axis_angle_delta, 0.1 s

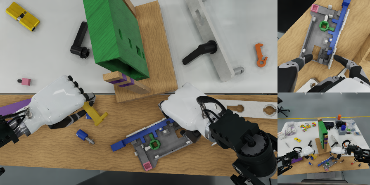R 302 -78 73, -31 24 -92, 64 77 -2, 40, tips -3 105 205, -4 166 212, -13 120 143, -34 125 144, -52 130 146. L 314 131 71, -3 -29 -96, 75 -64 18, 18, tips 11 116 205, 12 155 209, 20 119 144, 41 125 145, 59 131 146. Camera 317 -162 859, 6 22 -97, 12 -97 -21

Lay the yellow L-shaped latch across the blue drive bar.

right position: 0.4 -0.7 -0.1; rotation: 0.15 0.14 -0.98 3.5; gripper: 4.8; thumb: 0.0 0.0 0.0; index: 0.0 0.0 0.0
left position: -1.2 -1.8 0.2; rotation: 0.04 -0.04 -1.00 2.3; gripper: 0.0; thumb: 0.0 -0.1 0.0; index: 0.0 0.0 0.0; middle: 0.0 0.0 0.0
